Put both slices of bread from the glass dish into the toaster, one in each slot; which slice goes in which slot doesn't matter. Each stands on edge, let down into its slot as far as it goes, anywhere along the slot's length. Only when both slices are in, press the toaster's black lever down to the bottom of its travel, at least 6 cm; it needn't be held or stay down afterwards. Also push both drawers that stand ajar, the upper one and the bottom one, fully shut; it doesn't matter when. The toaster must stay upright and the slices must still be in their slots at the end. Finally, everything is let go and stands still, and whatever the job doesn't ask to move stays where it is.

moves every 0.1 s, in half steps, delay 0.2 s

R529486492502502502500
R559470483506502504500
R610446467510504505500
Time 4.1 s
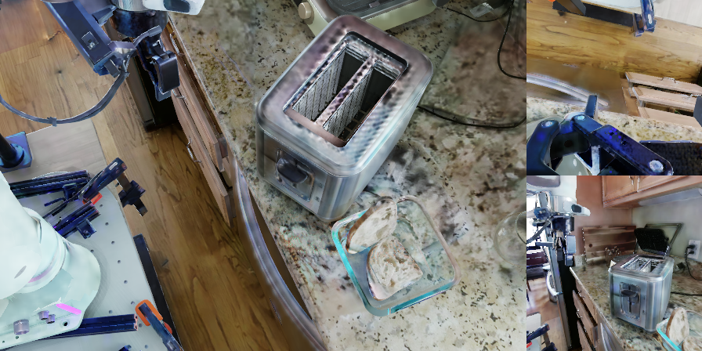C565 R457662366489599493442499581087e383567288

R649428452514506505500
R676422440517506507500
R685422432517506509500
R689432425515506509500
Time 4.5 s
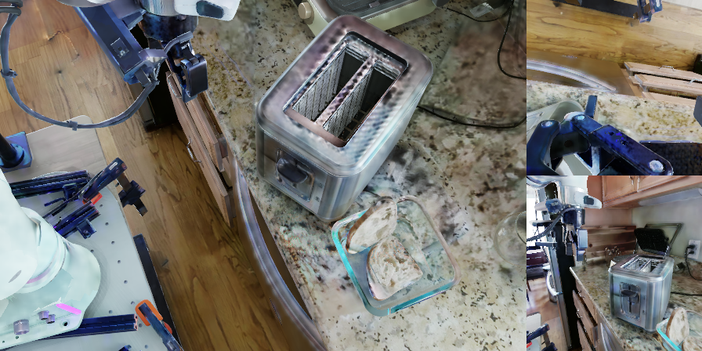C565 R471655362489599500444493583087e385566290

R691440423515504509500
R692460417515504509500
R694476413517504509500
R692506411517504509500
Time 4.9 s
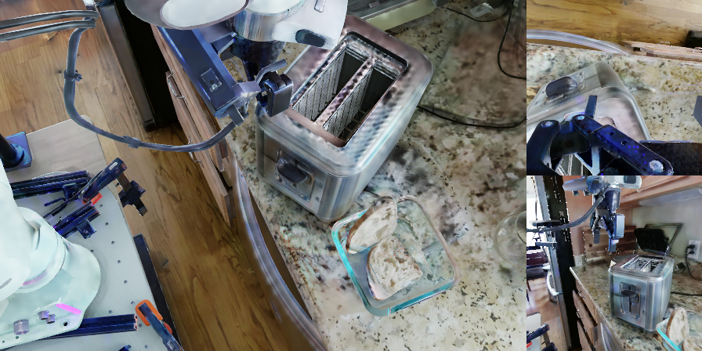C565 R501645349488598513449482584087e400561296

R688530413519506509500
R672564416517506509500
R660590421517506507500
R637606433512504505500
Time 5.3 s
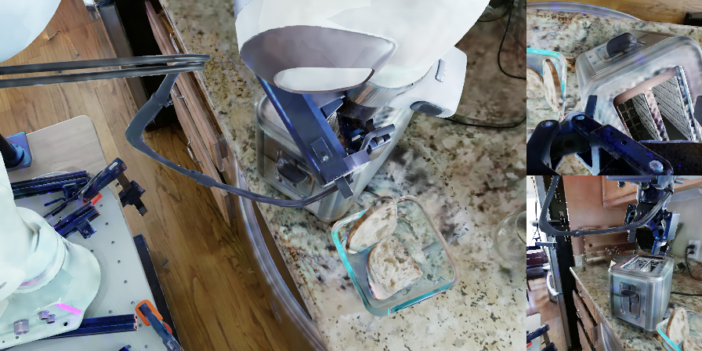C565 R527647334486596523453473584087e419560302

R618610443510504501500
R595602455506502500500
R579590462506502500500
R560566471
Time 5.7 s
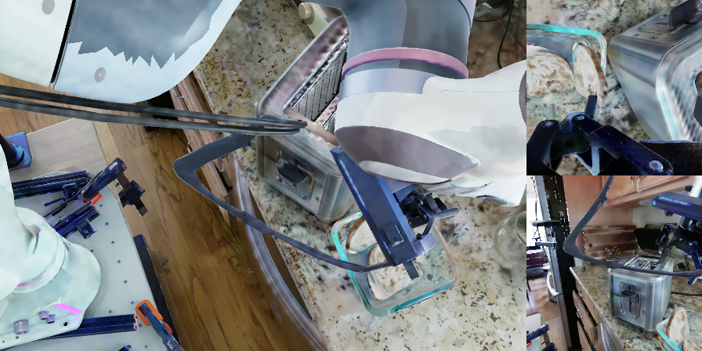C565 R541662325484595528457468584087e437562308

R550548478
R537524487
R528506494504500496500
R522496498504500494500
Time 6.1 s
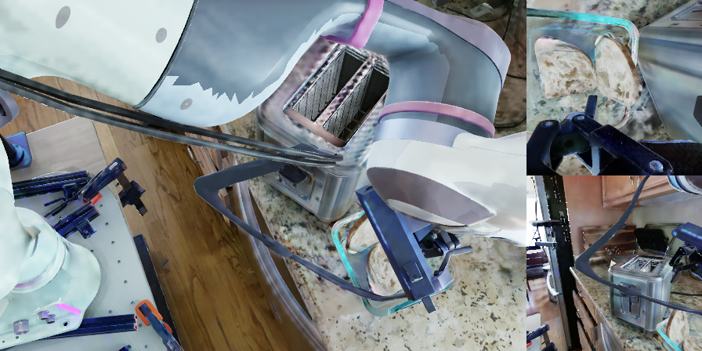C565 R547674320482594529458466584087e448566311

R518492499504502494500
R516492499504502494500
R514492499
R512494499
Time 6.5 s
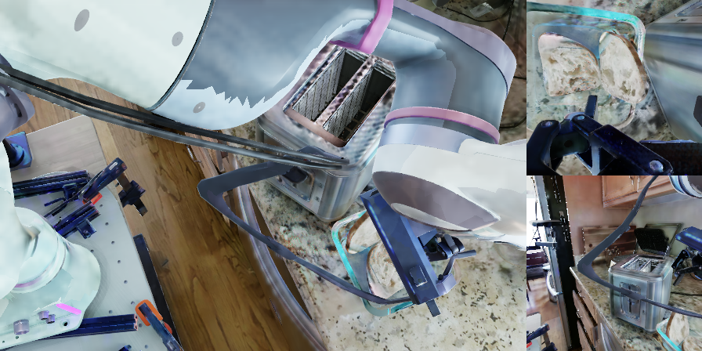C565 R549675320483594529458466584087e449567311

R508496499
R504498500
hold
hold
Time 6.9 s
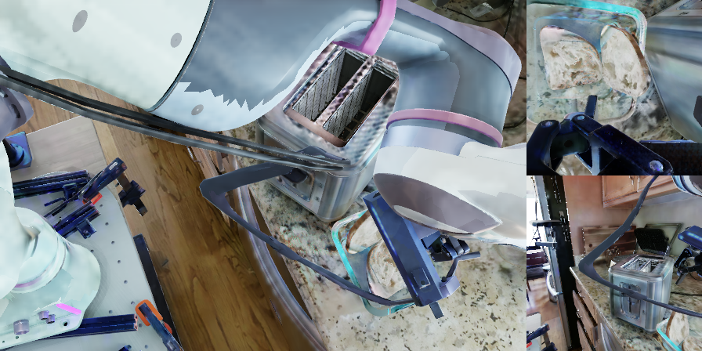C565 R551674320485594531458466584087e450567311

hold
R496530506
R495560512
R493592515500498502500
R491614517
R491612515
R493602511
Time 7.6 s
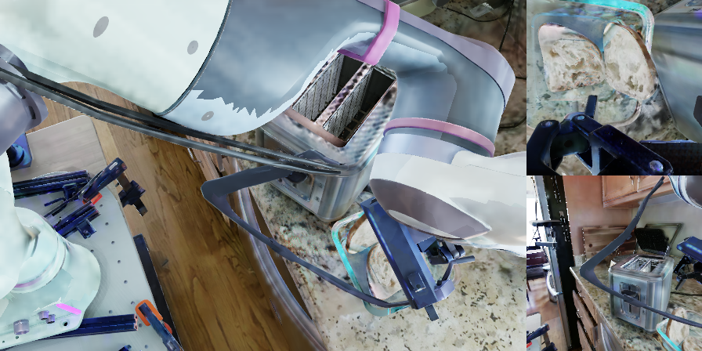C565 R551681321485594531458465584087e452569312

R495566508
R496534506
R496510506
R496498506
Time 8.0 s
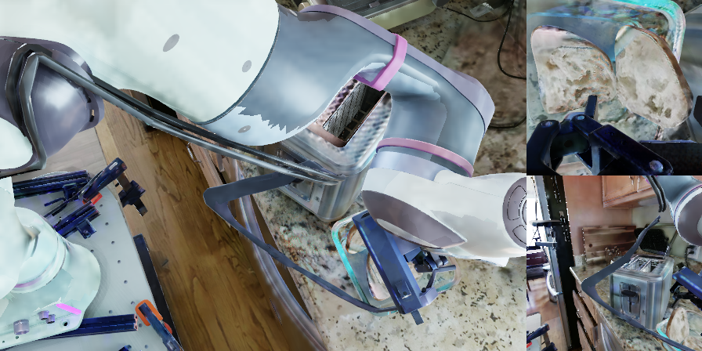C565 R550695321484594530457466584087e458572315

R496496506
R494496506
R494496506
R494496504
R494496502
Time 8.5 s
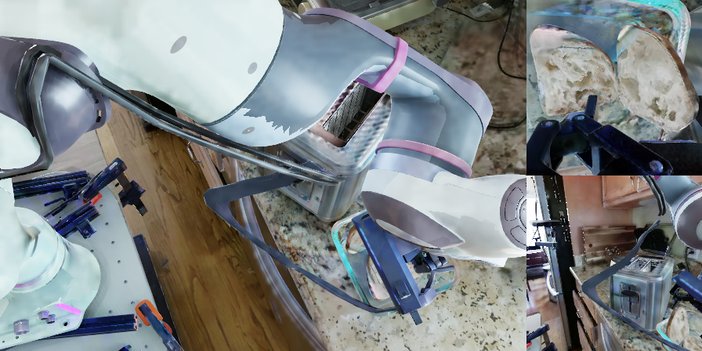C565 R551696322484594530457466584087e459573315

R494496500
R494498498
R494500498
R496500500
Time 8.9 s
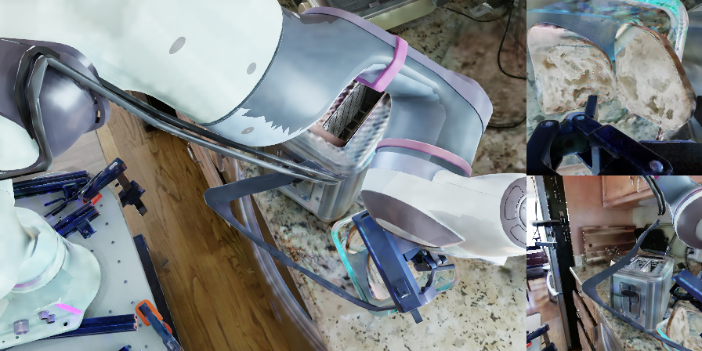C565 R551695322484594531457465583087e458573315

hold
hold
hold
hold
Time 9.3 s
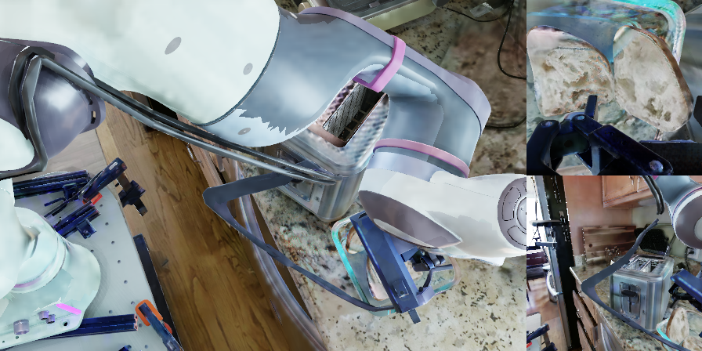C565 R550695322484594531457465583087e458572314

hold
R507492485498500500460
R514482471498500500460
R519476462498500500460
R523472456498498500460
R517476463498496502460
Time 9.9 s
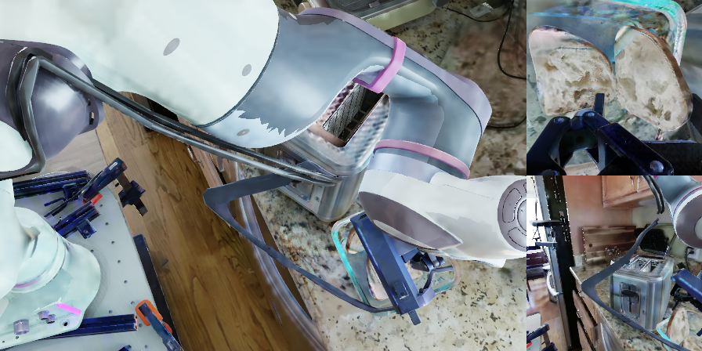C565 R551694321485594531458465584071e458572314

R512480471498496504460
R504486480498496506460
R501490484496496506460
R499494488496494506469
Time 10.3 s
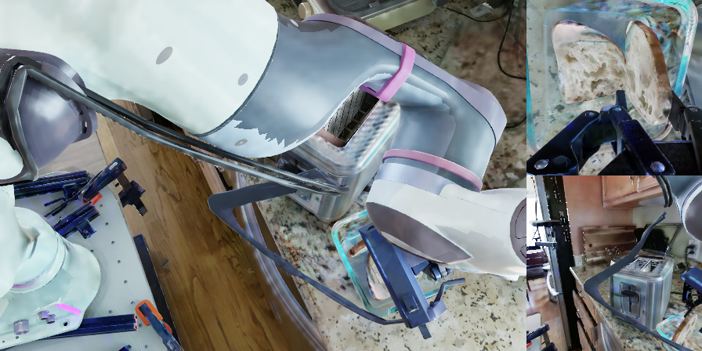C565 R554692317488594532458466584036e458572312

R497494488496494506478
R497494488497494508487
R497494488497496508490
R501472488498496506490
